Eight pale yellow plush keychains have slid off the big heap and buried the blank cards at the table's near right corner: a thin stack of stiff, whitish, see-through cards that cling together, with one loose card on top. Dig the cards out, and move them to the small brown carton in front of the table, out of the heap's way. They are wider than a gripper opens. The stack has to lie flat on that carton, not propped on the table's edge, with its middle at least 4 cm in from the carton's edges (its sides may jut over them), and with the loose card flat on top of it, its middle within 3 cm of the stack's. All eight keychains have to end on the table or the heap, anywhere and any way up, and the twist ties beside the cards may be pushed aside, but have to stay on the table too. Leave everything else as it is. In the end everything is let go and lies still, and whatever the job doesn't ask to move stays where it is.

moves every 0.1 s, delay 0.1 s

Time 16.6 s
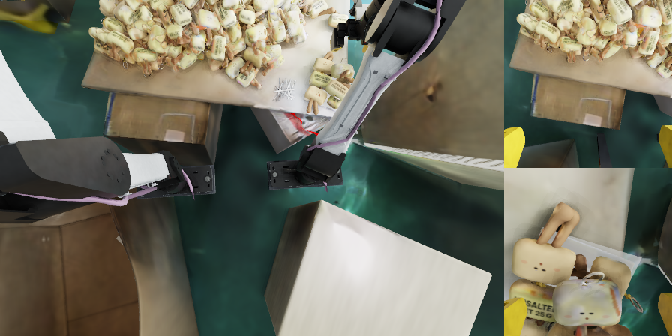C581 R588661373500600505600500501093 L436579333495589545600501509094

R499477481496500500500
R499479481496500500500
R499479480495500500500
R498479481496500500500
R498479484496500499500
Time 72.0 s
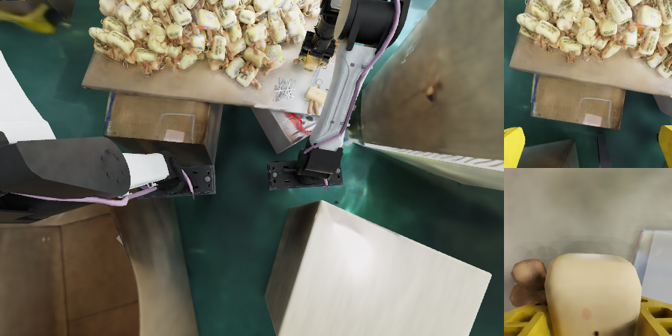C581 R561679375500600499596499472046 L436579333495589545600501509094

R498510499499501501540
R498508499499501501531
R498506498499501501509
R499502500500501501505
hold
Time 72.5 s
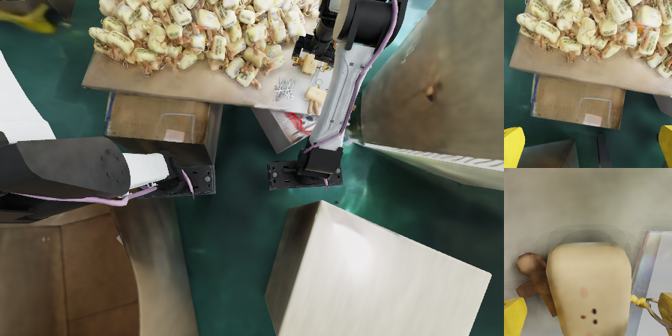C581 R561681374500600498596499470093 L436579333495589545600501509094

hold
hold
R499485500
R500471500
R501457499
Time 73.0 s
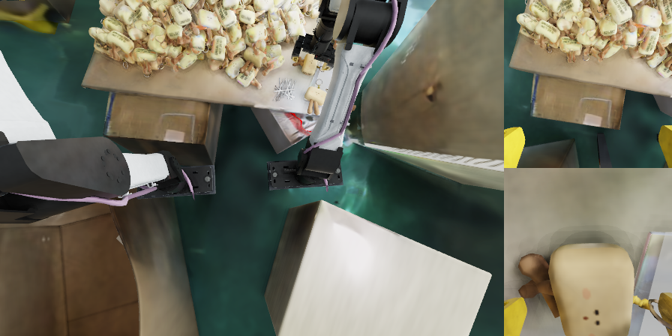C581 R561681374499600498595500470093 L436579333495589545600501509094

R503444500
R505447499503507499500
R508457495503515499500
R512472488501522499500
R514484480499526500500
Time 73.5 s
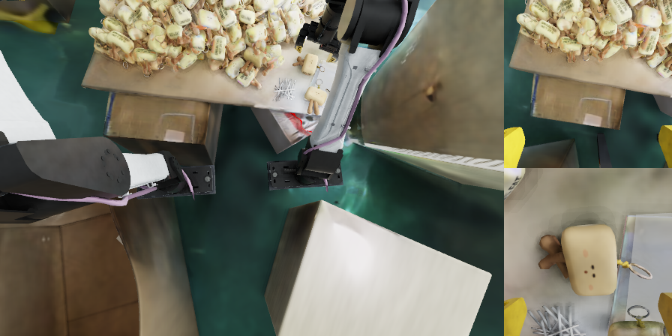C581 R562669374499600499593500463093 L436579333495589545600501509094

R514488476499528500500
R514487478500529500500
R514484483502529499500
R515483488503529498500
R515484487503529498500
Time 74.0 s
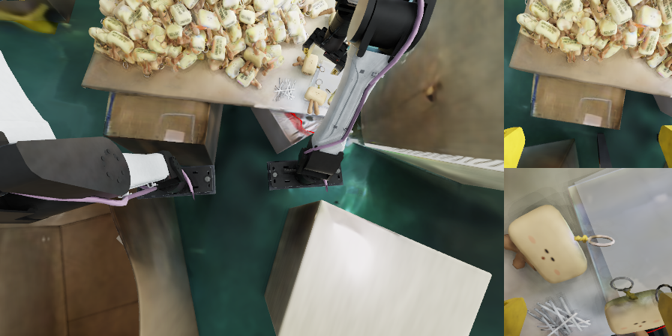C581 R566668365498600495576498435093 L436579333495589545600501509094

R515485486503529498500
R515486484503530498500
R515486485503530498500
R515486486503530498500
R515486486503529498500
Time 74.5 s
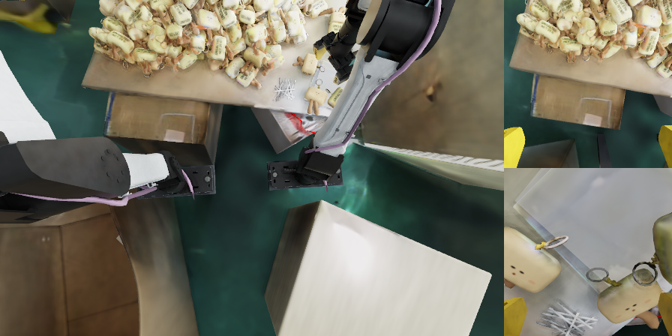C581 R571667359498600496548498412093 L436579333495589545600501509094

R515487485503529498500
R515487484502529498500
R515487484502529498500
R515487484502529498500
R515488483502529498500
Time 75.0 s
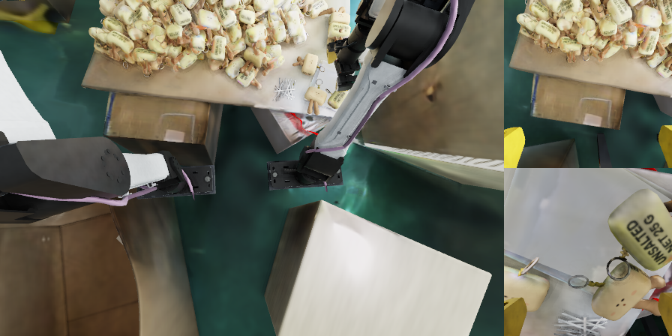C581 R576665353497600497514498401093 L436579333495589545600501509094

R515488483502529498500
R515488483502529497500
R514488482502529497500
R513488483501528497500
R513489485501525498500
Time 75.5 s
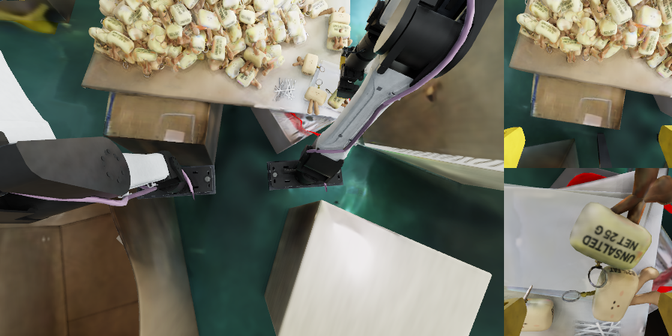C581 R581664347497600498479498402093 L436579333495589545600501509094

R511490487501521498500
R508491490501514498500
R506491490501512498500
R506490491501512498500
R507490489501513498500
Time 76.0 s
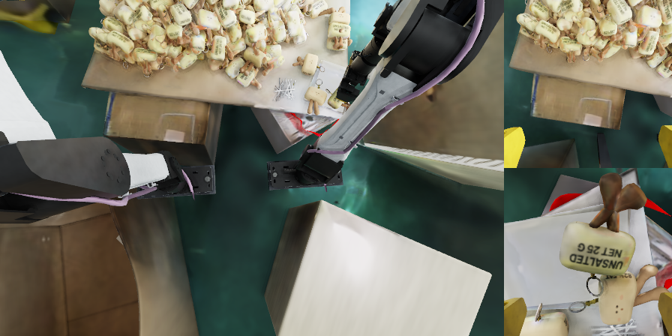C581 R584664344497600499458498409093 L436579333495589545600501509094

R508490489501513498500
R506491490500511498500
R504491492500508498500
R502492494500504498500
R502492494500502498500
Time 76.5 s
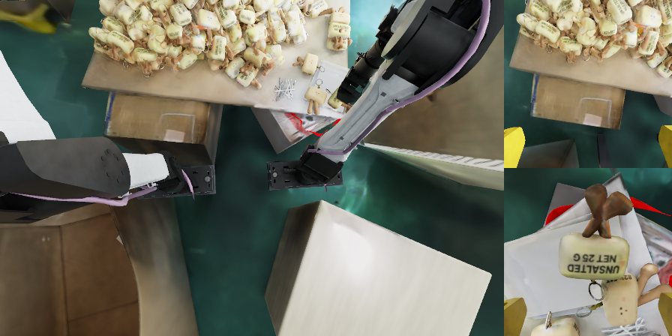C581 R585663342497600499447498415093 L436579333495589545600501509094

R502492494
R502492494
R502493495
R502495496
R501499496
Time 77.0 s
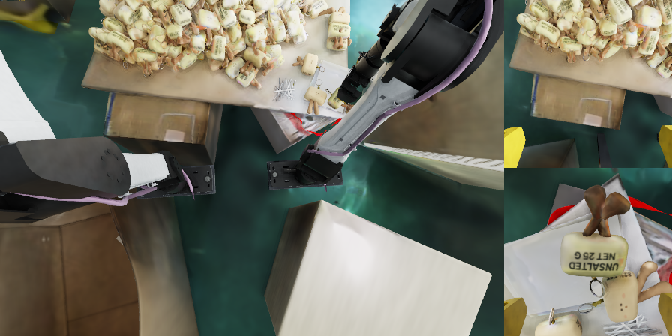C581 R586661342498600501446500416093 L436579333495589545600501509094

R501501495
R501501496
R500501498
R500500499
hold
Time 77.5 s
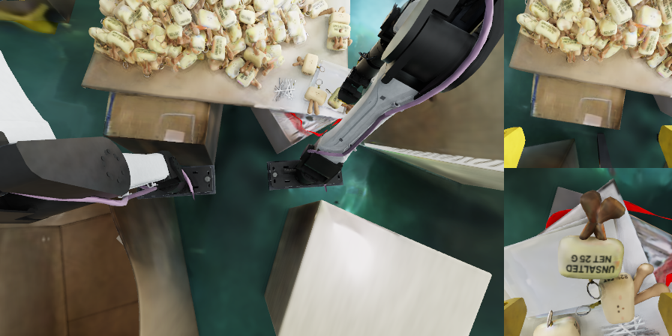C581 R586661341498600500445499416093 L436579333495589545600501509094

hold
R498512502500501500500
R496523504500503500500
R496534505501503500500
R496543505500504500500
R496547505
R498545506
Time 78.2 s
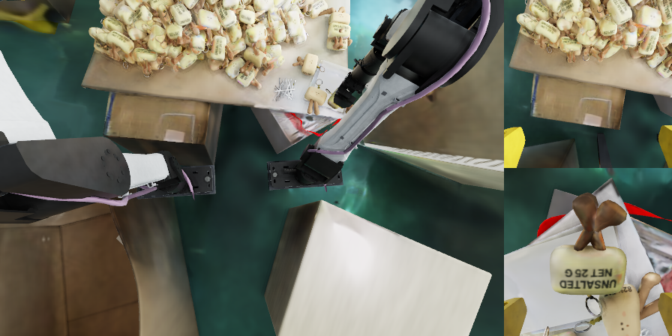C581 R585669340498600499442498418093 L436579333495589545600501509094

R500537507
R500530507
R500521506
R499516505
R498513502
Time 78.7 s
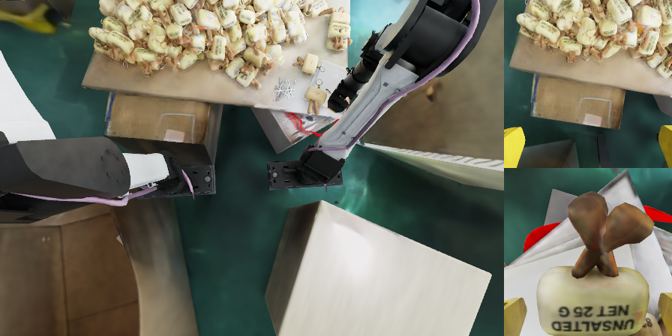C581 R586679341499600500441499419093 L436579333495589545600501509094

R497512501
R496511499
R496511499
R495511498
R496509499
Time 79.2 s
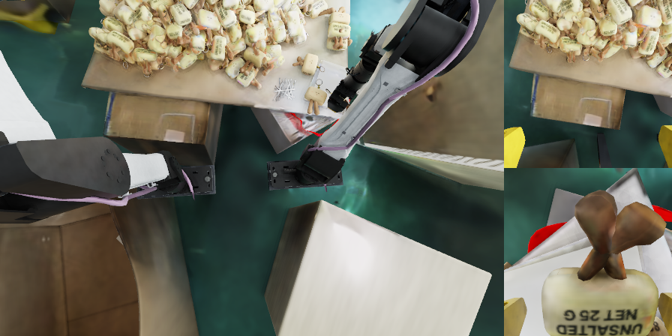C581 R586680342499600501441500419093 L436579333495589545600501509094

R498505500500499501467
R500502501500499500467
R500500501501500500483
R500500500500500500489
R500500500500500500490
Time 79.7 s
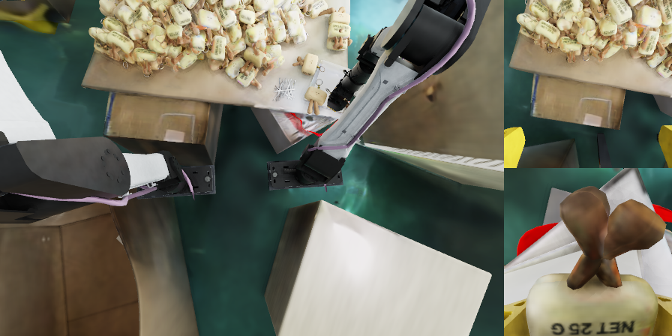C581 R585682341499600500442499419072 L436579333495589545600501509094

R500500500500500500490
R500487500
R500475500
R500463500
R501452502
R502460504
R502472505
R501485502
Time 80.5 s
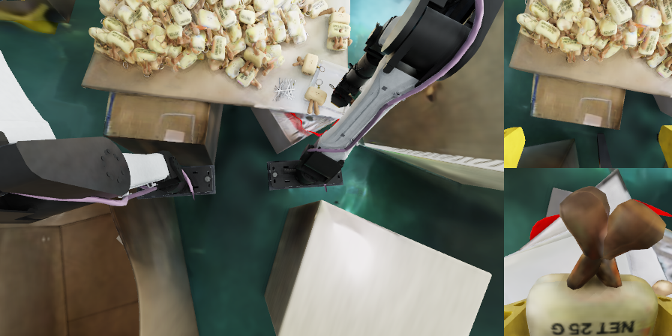C581 R585673341499600499442499419072 L436579333495589545600501509094

R500489501
R502489503
R502489504
R503489505
R503491506
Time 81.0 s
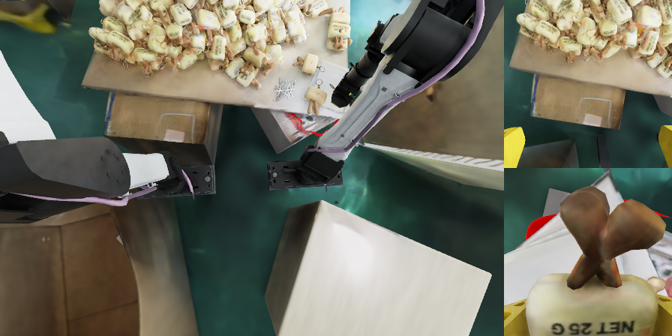C581 R584671340498600498442497419072 L436579333495589545600501509094

R502494504
R501498502
hold
R493500513500494500506
R487500526500489500500
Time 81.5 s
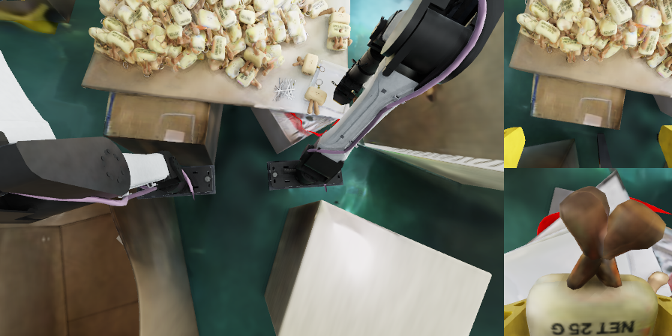C581 R585669342499600499442499419072 L436579333495589545600501509094

R481501537500485500500
R479506537498483501500
R477512530496483502500
R478514526494483502500
R479513526494482502500
